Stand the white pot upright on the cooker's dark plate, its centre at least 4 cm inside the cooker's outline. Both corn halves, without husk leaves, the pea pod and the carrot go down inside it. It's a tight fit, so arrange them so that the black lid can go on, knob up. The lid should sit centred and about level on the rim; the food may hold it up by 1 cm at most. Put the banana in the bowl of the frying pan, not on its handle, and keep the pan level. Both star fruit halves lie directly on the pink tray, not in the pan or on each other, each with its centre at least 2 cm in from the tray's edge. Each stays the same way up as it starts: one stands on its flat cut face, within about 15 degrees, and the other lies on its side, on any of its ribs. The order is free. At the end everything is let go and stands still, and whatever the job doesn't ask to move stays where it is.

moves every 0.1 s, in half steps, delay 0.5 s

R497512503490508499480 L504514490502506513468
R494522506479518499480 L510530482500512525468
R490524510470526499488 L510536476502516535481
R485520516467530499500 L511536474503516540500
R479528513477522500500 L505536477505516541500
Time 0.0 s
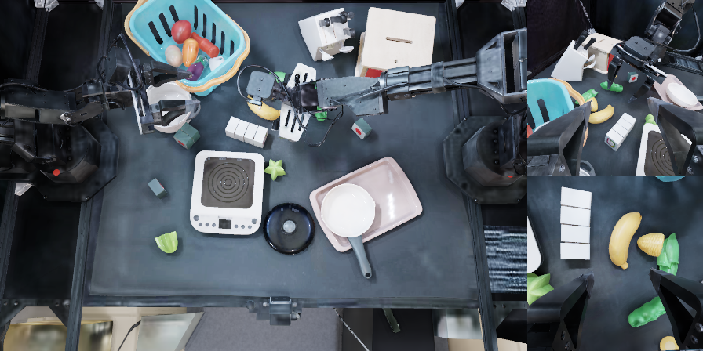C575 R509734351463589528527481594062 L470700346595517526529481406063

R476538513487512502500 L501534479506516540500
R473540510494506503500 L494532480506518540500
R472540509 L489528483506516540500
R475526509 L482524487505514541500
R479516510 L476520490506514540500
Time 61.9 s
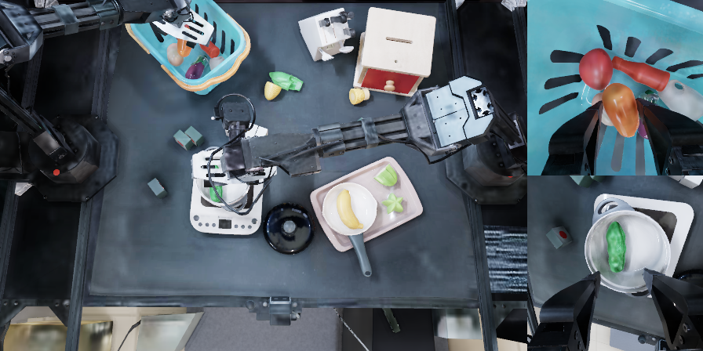C575 R482721310472595514596527508054 L457733395502595531590513457035

R573494557503524491500 L533460429500496492490
R574496559503522491500 L533466426501496490490
R573500557504522490500 L532472425500496492490
R573504557504524490500 L530478423500496494490
R573506557504524490500 L526480422500496494490
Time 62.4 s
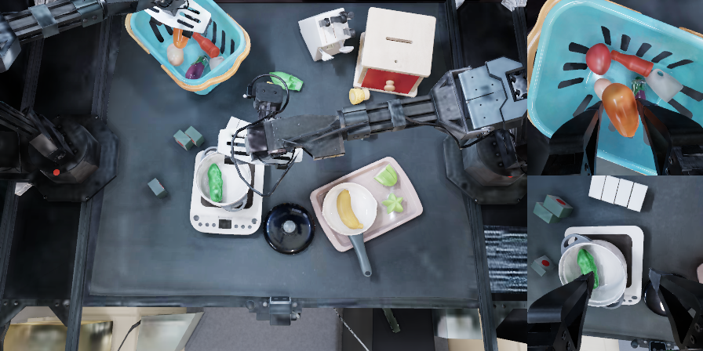C575 R497718320482596519598520492062 L459718390503595531591511460035

R574508556503524489500 L528482423500498494490
R575512557503524489500 L529486422500498494490
R574514556503524489500 L529490422500496494490
R574516556504524490500 L529490422501496493490
R574520553504522490500 L530492423501496493490
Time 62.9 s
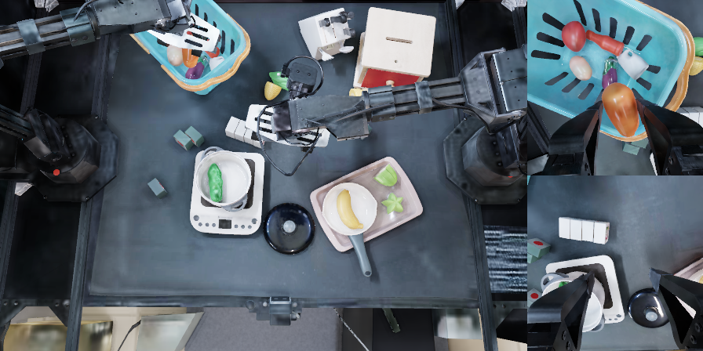C575 R511718330491597524596515477062 L465711374507595532594504466035

R575522552503522489500 L532496422501496493490
R574522553503522489500 L530502423501496493490
R574524553503524489500 L532508422501498496490
R575526554504524487500 L532514422501498496490
R575526552504524487500 L532518425501496496490
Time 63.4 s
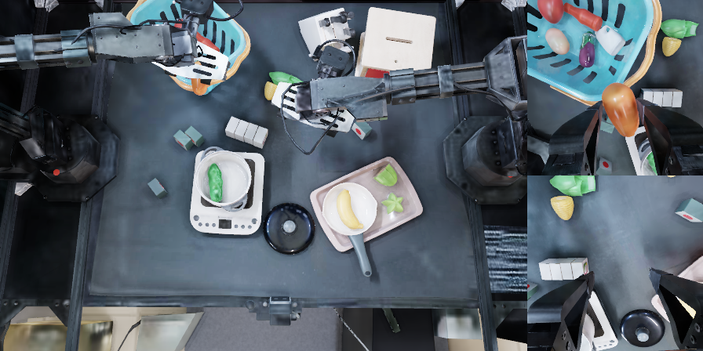C575 R525720341501597526592509462062 L471709357511594532596499471035

R574530550504524487500 L532520425500496494490
R573538549504526487500 L530522423500496494490
R557552539501518490500 L530522423503498494490
R546562531500510494500 L530522423503498494490
R528548520499504496500 L522516449
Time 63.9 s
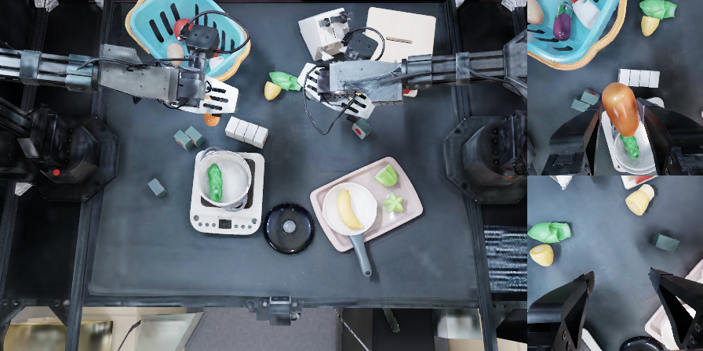C575 R540724351511596527585505448062 L477709341515593533597493476035

R520530511 L519518457503500497490
R516520504500502494500 L518520462503496497490
R516518501501502493500 L518520456501498496490
R514516503499502493500 L512516465
R514514503499502493500 L510518479
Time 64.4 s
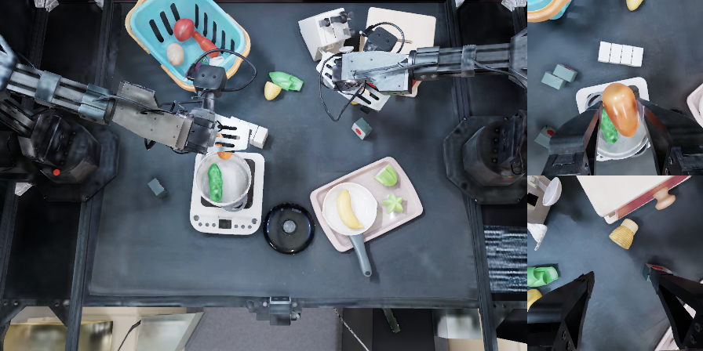C575 R550732359517595527579503438062 L483714324519592534597487481035

R513514501499502493500 L507522487
R513514501499502493500 L507522487
R513514501500502494500 L503522489
R513514501500502494500 L500524492
R513514501499502493500 L500524492
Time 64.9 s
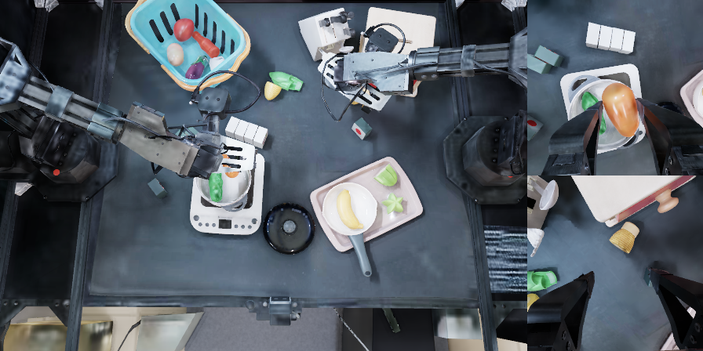C575 R550733360517595527579503438062 L485717318520592534597485484035

R513512501499502493500 L497526492
R513512501499502493500 L496522493
R511514503500502494500 L494516494
R513514501500502494500 L494512497
R513514501499502493500 L496510499
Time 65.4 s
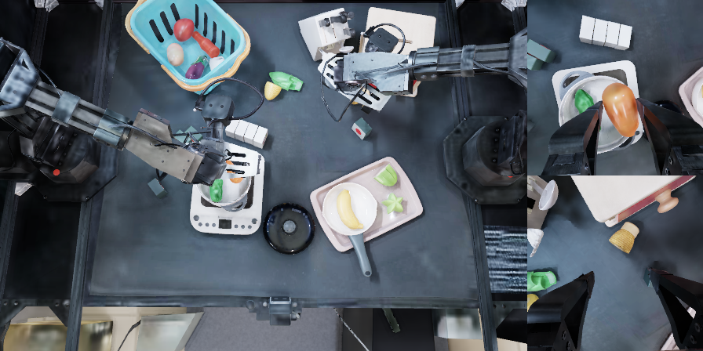C575 R550733360517595527579503438062 L487720316521592534597483484035

R513514501499502493500 L494512500
R513512501500502494500 L494510500
R513514501499502496500 L494510500
R510512501 L493510499
R513514501499502493500 L494510500
R513512501499504493500 L494510500
R513512501499504493500 L494510497
R510512501 L494510500
R510512501 L494510500
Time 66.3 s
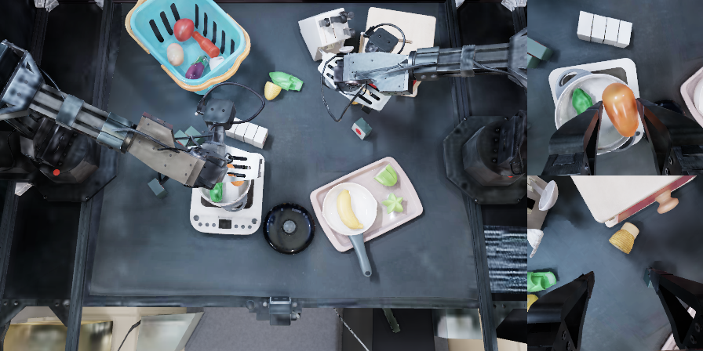C575 R551733360518595527579503438062 L488722315522592534597483484035

R510512501 L493510499
R509512503 L493510499
R510512501 L496510499
R510512501 L493510499
R509510503 L494510500
R509510503 L494510500
R509510503 L493510499
R509512503 L493510499
R509512503 L494508497
R507508501 L494508500
R506506503 L494508500
R507506501 L496508499
R507508501 L493510499
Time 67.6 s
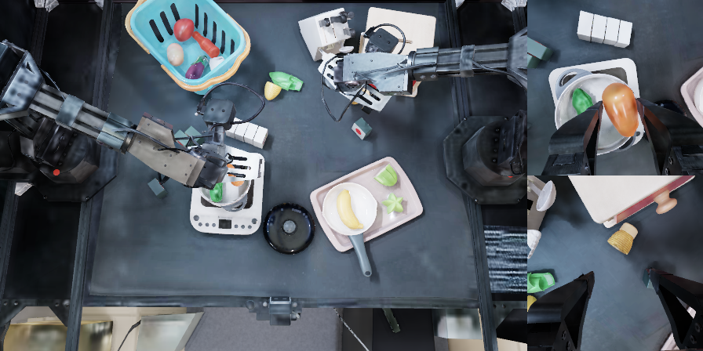C575 R551733360519594527579502438062 L488722315521592534597483484035

R506506503 L487522496501496504490
R507506501 L479536493499492504490
R507506501 L482548493500496506490
R507508501 L486554494
R506506503 L491554497
R507506501 L493550499
R507506501 L492546500
R507506501 L493540499
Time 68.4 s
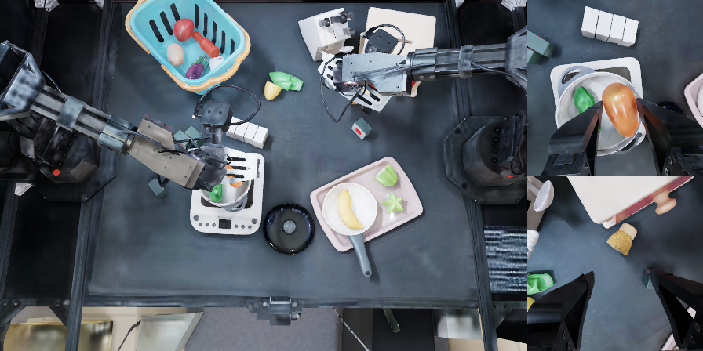C575 R551734360519594527579502438062 L486725315520592534598483488035

R507506501 L492530500
R507506501 L492524500
R506506503 L493518499501502504514
R507506501 L492514500501502504509
R507506501 L492512500501502504507
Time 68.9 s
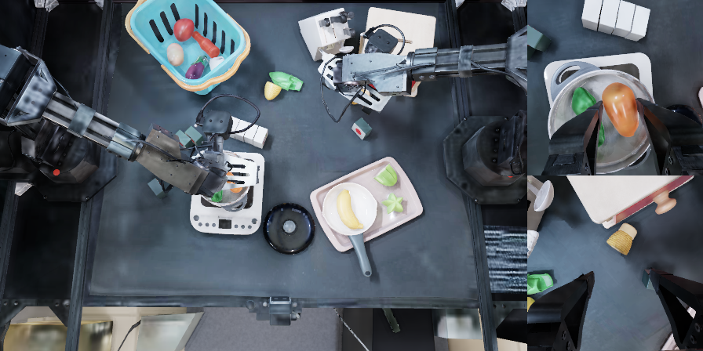C575 R551734360519594527579502438062 L486734314520592534598484488035

R507506501 L492512500
R507506501 L492512500
R507506501 L490512499
R507506501 L492512500
R506506500 L492510500
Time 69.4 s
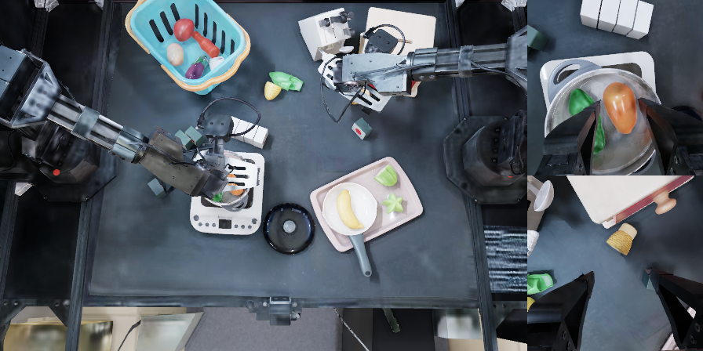C575 R551734360519594527579502438062 L486736314520592534598483488041

R504506501 L487484496
R504506501 L486458492
R504506501 L494438509510504504520
R504506501 L510430524516508501520
R504506501 L519442549521508501512
R504506501 L527454563523508503500
R504506501 L530466578524508501500
R504504501 L532476582525508503500
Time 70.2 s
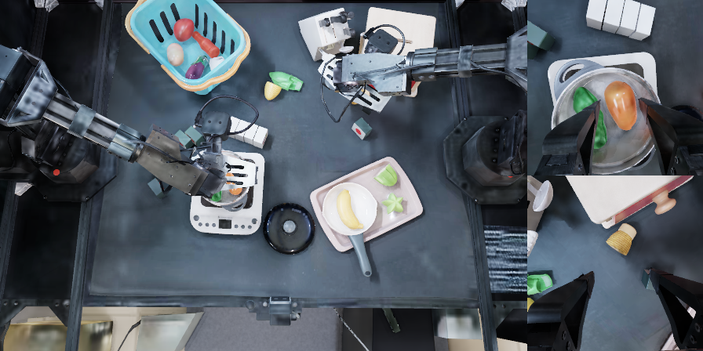C575 R551734360520594527578501438062 L485732314518592535598485488046

R504504501 L535492582527508504500
R504502501 L535506582527508504500
R503504500 L533520577527508504500
R503502500 L532530576524508504500
R504502501 L528540572524508504500
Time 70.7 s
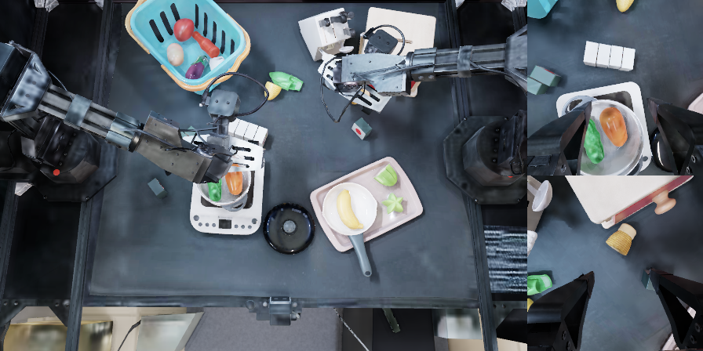C575 R551734360520594527578501438062 L489722325520586546597488481061

R504502501 L525546572523508505500
L512536548517504506500
R504504501 L509536542514504506500
R503502500 L507538538514504506500
R503502500 L507538538514504506500
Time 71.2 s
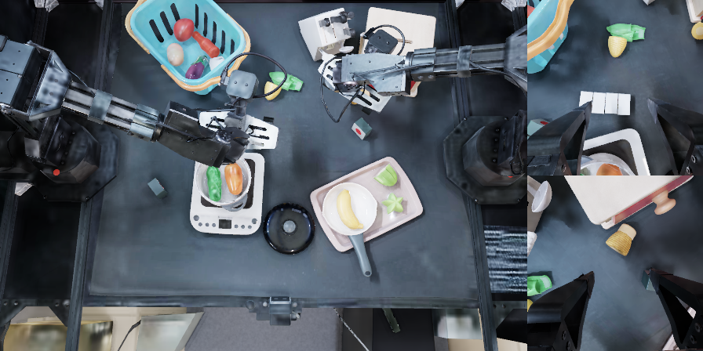C575 R551734360520594527578501438062 L497724343522576561596493474061

R503502500 L502530530511504506500
L500526523507502504500
L499526518504502504500
L496526518
L494524517
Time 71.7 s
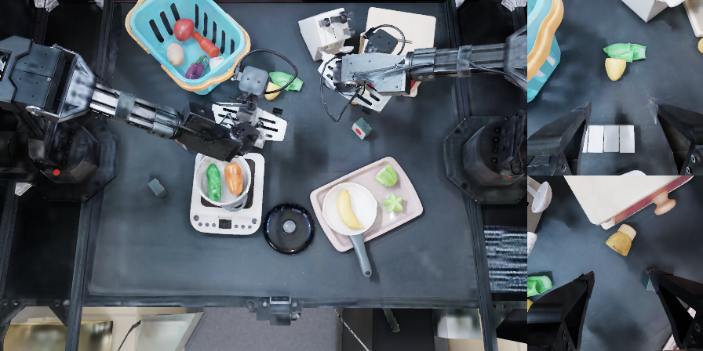C575 R552734360520594527578501438062 L501731352524569568595497470061

L497522514
L496522513
L496520513
L496518513
L494514509
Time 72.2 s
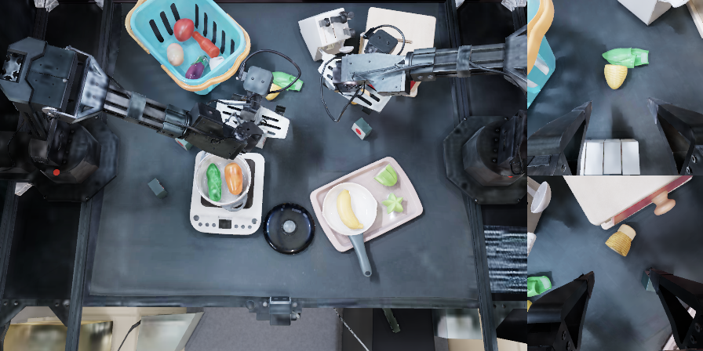C575 R552734360521594527578501438062 L503735355524568569595498469061

L493510507
L492506506
L493506504
L492506506
L492506506
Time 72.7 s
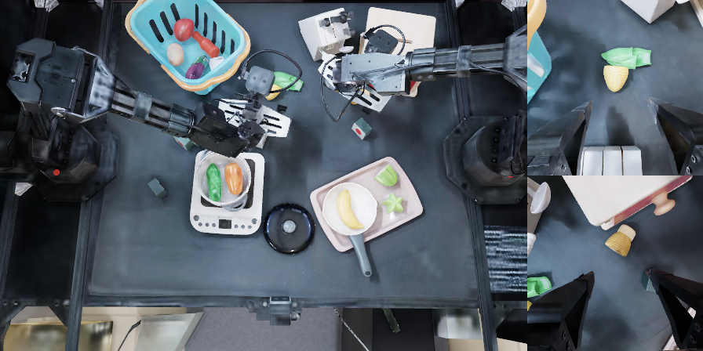C575 R552734360521594526578501437062 L503738357524568569595498469061

L492506506
L493506504
L493506504
L492506506
L493506504
L492506506
L492506506
L493506504
L493506504
L492504506
L492504506
L492506506
L493506504
L492506506
L493504504
L494504503
L493504504
L493504504
L494504503
L502516521503504503500
L507532538501510501500
L510540552501512501500
L510542555501512501500
L513540547501510501500
L513538538
L510530527
L510518518
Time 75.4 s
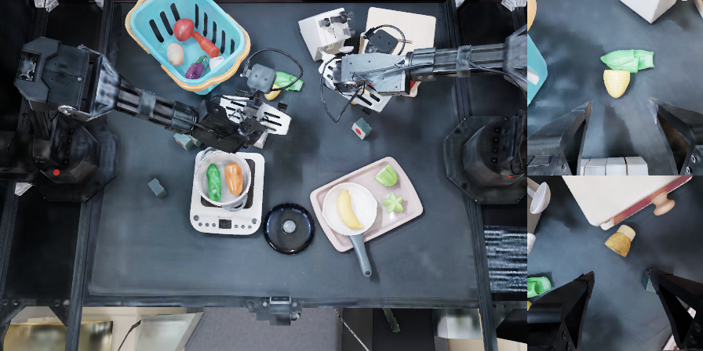C575 R552734360521594526578500437062 L504743362527567569594499465061

L511508511
L510504507
L506504506500500500460
L504502504499498499460
L501502501497498500460
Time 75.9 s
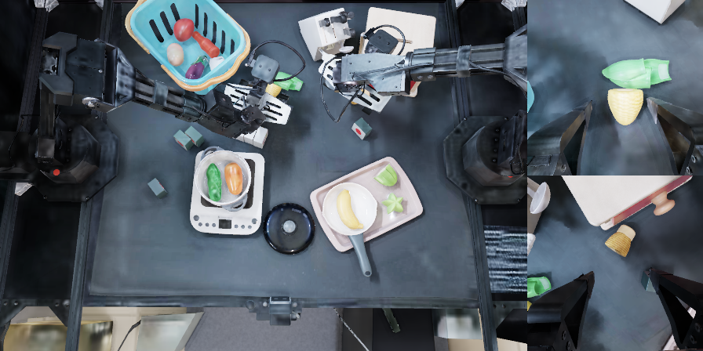C575 R552734360521594526578500437062 L506750370529567568592500461061

L503502497497498500470
L503502497499500499472
L503502497500500500473
L503502497500500500473
L503502497
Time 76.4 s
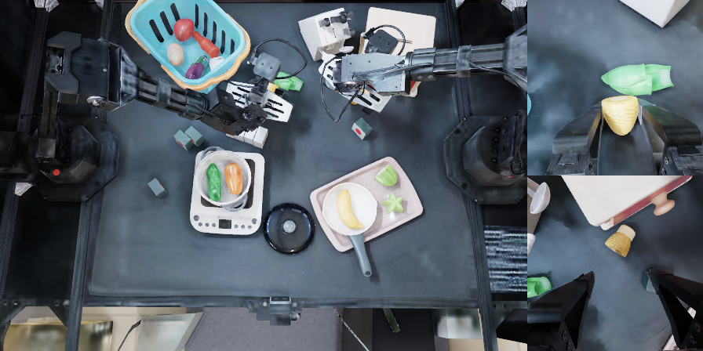C575 R552734360521594526578500437062 L507750372529567569592500461030

L503502497
L503502497
L503502497
L501504496
L501502496
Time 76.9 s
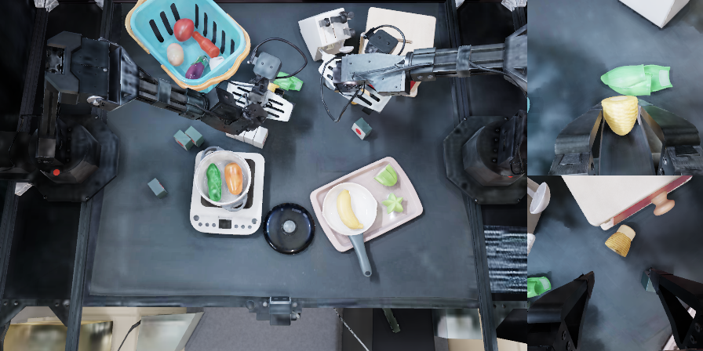C575 R552734360521594526578500437062 L507750372529567568592500461028

L493484479
L486468461
L478452442
L477438435
L474436435494496500490
L473440434492490500490
L473444434490488502490
L477442429489488500490
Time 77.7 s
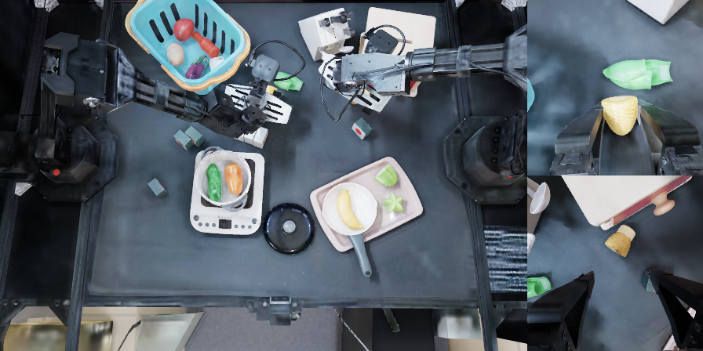C575 R552734360521594526578500437062 L505748367528568568593500462028

L480442429489488500490
L478442428489488497490
L480446427489486497490
L477448427489486500490
L477452424489488500490
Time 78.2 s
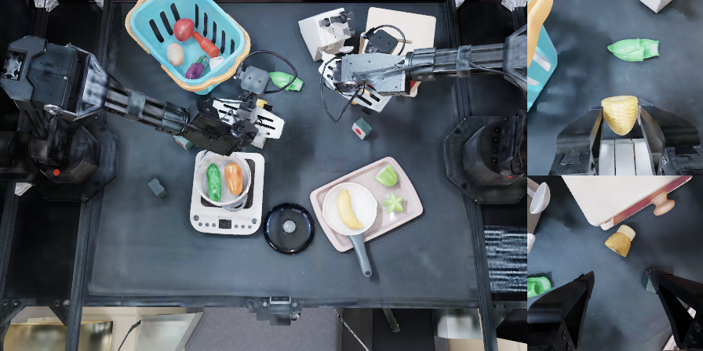C575 R552734360521594526578500437062 L499738355522571566595500468028

L477454424487488499490
L477458421487486499490
L477462421487484499490
L474466418487486499490
L474470421487486499490
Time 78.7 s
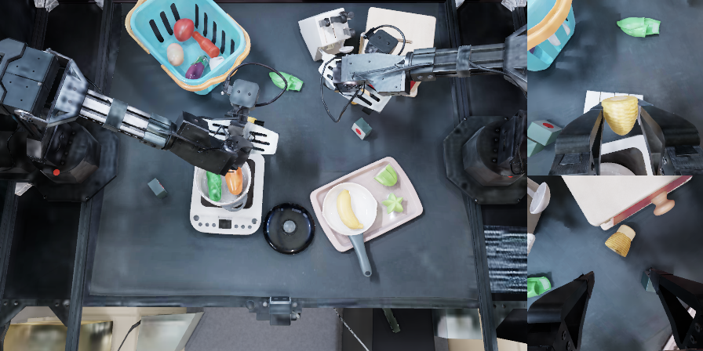C575 R552734360521594526578500437062 L493729338513577562598500479028

L483478446490490499490
L485482452490490499490
L488484455490490499490
L487486453492492500490
L490488459493494499490
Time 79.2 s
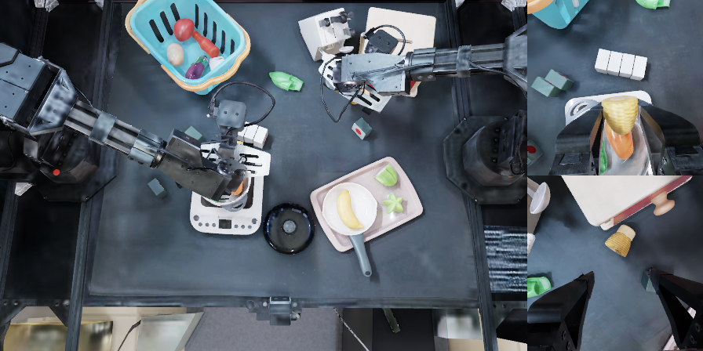C575 R552734360521594526578500437062 L487724323506582557599500490028

L494500472
L496508482
L498512484
L497514486
L496516487499500501490
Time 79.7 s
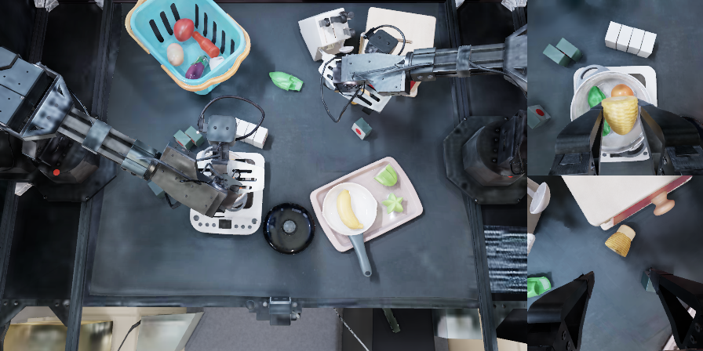C575 R552734360521594526578500437062 L483721313501586551600501498028

L493518487
L493518487
L494512492
L494508494
L496504499
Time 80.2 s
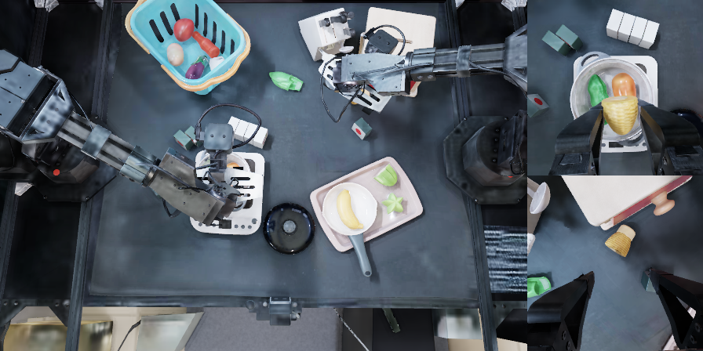C575 R552734360521594526578500437062 L483723310501587550600500499028

L496504499
L496504499
L496502499
hold
hold
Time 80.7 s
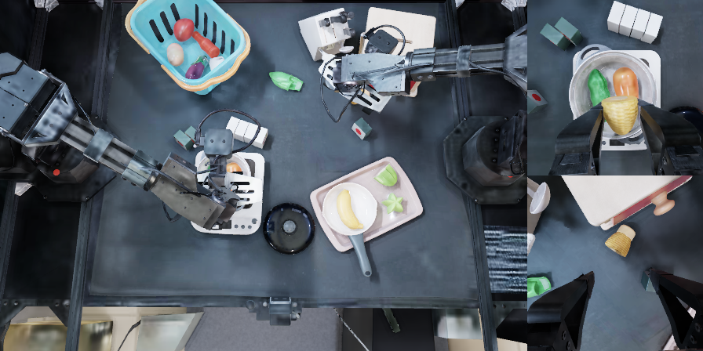C575 R552734360521594526578500437062 L482725309500587549600500500028

R501510504503510497500 L497518497
R503520511508522494500 L494534494
R503528517511530491500 L497538494
R502528518510532490500 L497534497
R506536523506520494500 L499524499
R512544523503510497500 L499516501
R513546521 L499508499500500500514
R519548515 L499504501500500500509
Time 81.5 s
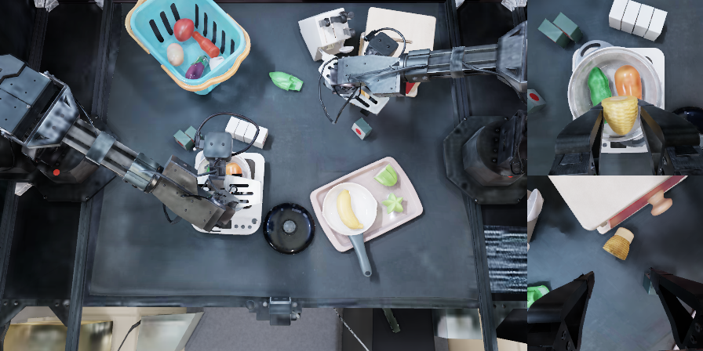C575 R553737361525593527573500431062 L482728308500587549600500500028

R516538510 L499502501501500499507
R513526507
R510518504 L500478492
R509512503 L501452479
R507506501500500500460 L514440460500502500513
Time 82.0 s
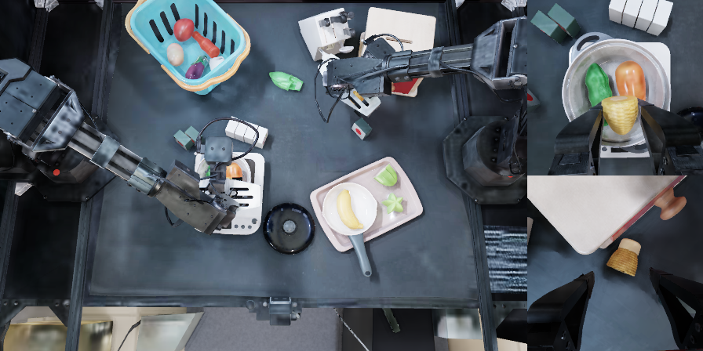C575 R554746365531591527564501423062 L482733308500587549600500500036

R506504500500500500460 L525440443499506499513
R504502501501500499460 L536460435499510499508
R503502500500500500469 L542480432499510499500
R504502499500500500470 L547492429499512499500
R504502499500502500471 L547494429499512499500
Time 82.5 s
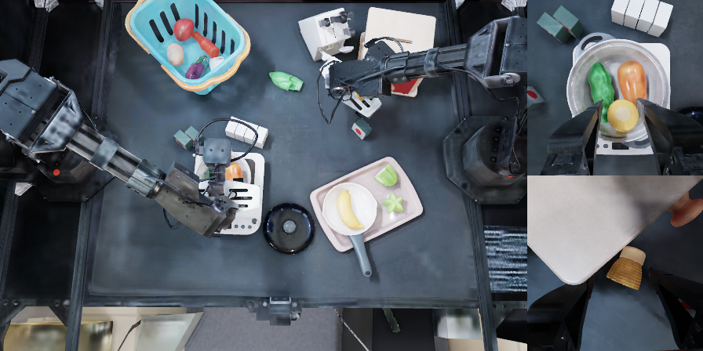C575 R556750366531591527564501423049 L482728305499586550600501500041

R506502500500502497471 L547494429500512500500
R506500500 L549494430499510499500
R494480486 L549492430499510499500
R486460472 L550490429499510499500
R469444461500494503490 L550494429499512499500
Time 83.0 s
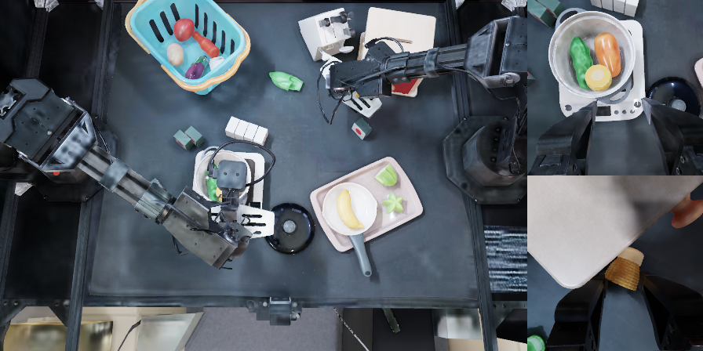C575 R556750366531591527565501424030 L489724293502587550600500495049

R454436455500488506490 L550496432499512499500
R443442452501478507490 L541516453499510499500
R437448455501470507490 L531534471499506496500
R432452455500466508490 L521524487
R429452458500464508490 L513502493
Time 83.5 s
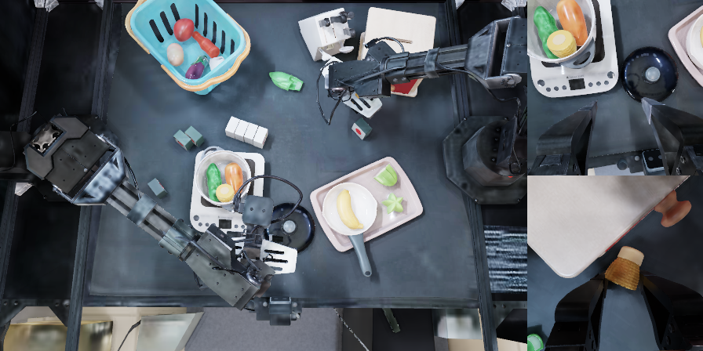C575 R556747364533591526564499423030 L499725278505587550599501488049

R430454460500464508490 L508488497
R429454458500464508490 L507484496
R429458458500464508490 L506484497
R429458458501464507490 L506486497
R430462457501462507490 L506484497
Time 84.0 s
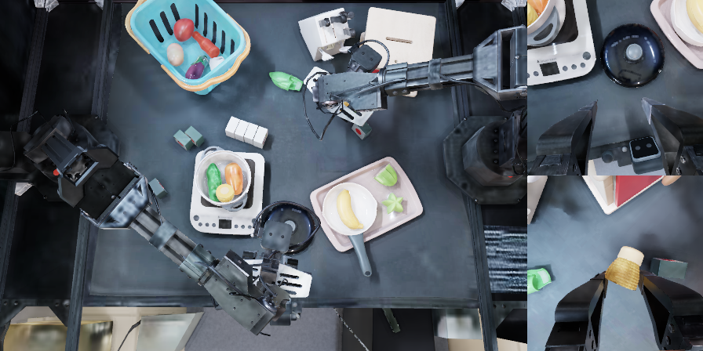C575 R543737354524592532578501437030 L505732270507587550598502482049

R429462455501462507490 L506486497
R427464454500462508490 L506484497
R426466455500462508490 L506484497
R425466454500462508490 L506486497
R425468454501462507490 L506486497
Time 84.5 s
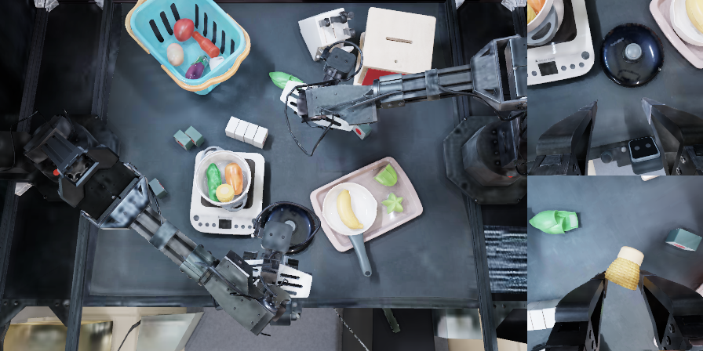C575 R530729347512593536590505458030 L506732270507587549598502482049

R425466451500462508490 L504488499
R426468450500462508490 L504488499
R425468451500462508490 L501490499
R423470450500462508490 L501490499
R425472448499462510490 L500490500
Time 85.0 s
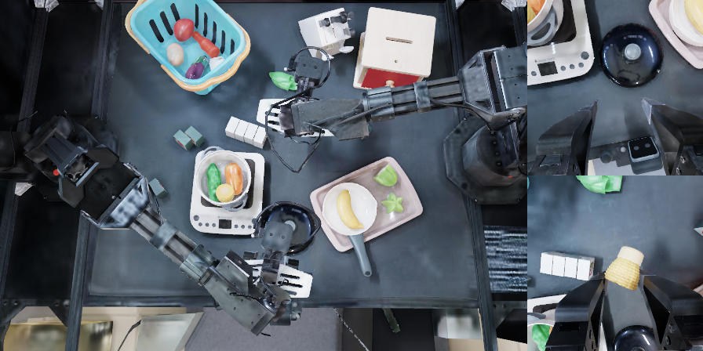C575 R516723339499593537598508484030 L506731270508587549598501482049

R425472446499460510490 L500492500
R423472447499460510490 L500492500
R426472447499462510490 L500492500
R447474459499474510490 L500492500
R454476464499476510490 L500492500
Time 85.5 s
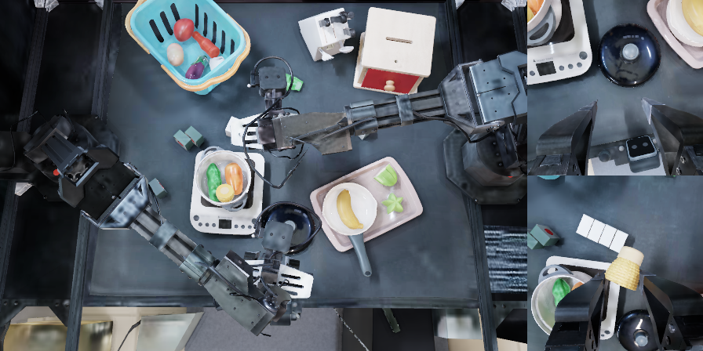C575 R499719330485592535598511514030 L506731270509587549598500482049

R456478465499474510490 L500492500
R456480465499474510490 L500494500
R466480469497480509490 L500494500
R474488475499486507490 L500494500
R480494478499492507490
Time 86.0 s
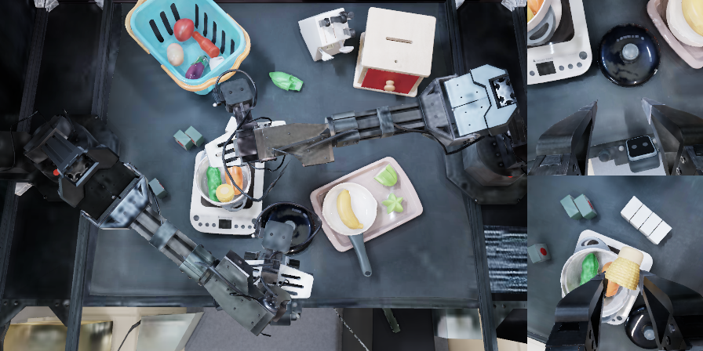C575 R488717323475592530593513535030 L506731270509587549598500482049

R481498482499494507490
R483496480499494507490
R484492479499494507490
R484494482500494506490
R486494480500494506490
